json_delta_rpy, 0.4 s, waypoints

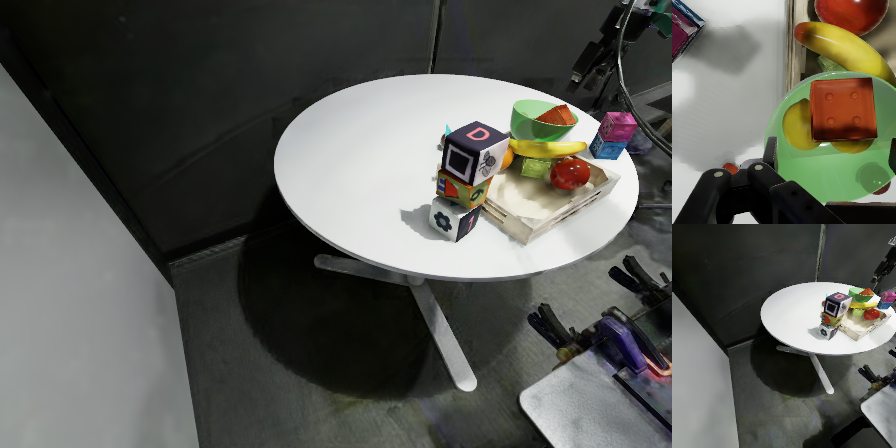R 605 -264 193, 9 23 -97, -10 97 22, 80. Camera 148 550 571, 65 -25 -71, -43 -90 -8

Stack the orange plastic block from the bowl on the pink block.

{"arm": {"position": {"x": -0.7, "y": 27.8, "z": -56.5}, "rotation": {"roll": -0.1, "pitch": -1.0, "yaw": 2.8}, "grip": 0.91}}
